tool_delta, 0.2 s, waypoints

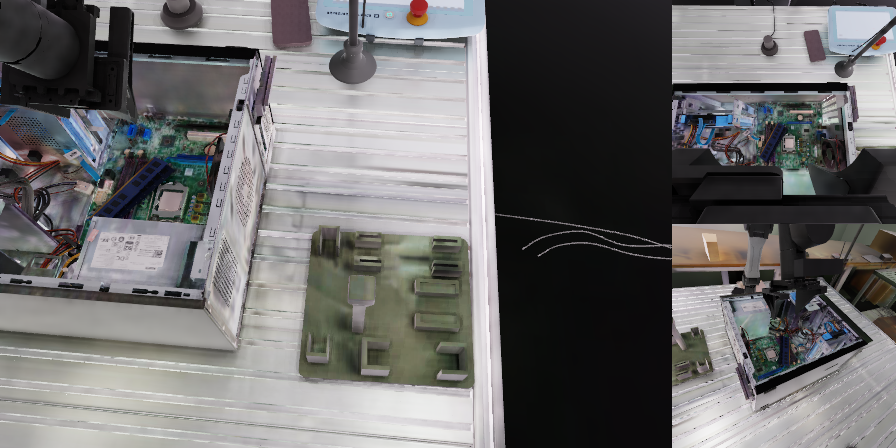R -269 447 366, 4 87 48, 100 0 -9, 74. Camera 676, -2 89 45, 100 2 0

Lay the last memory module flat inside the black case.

R498501502500499501500
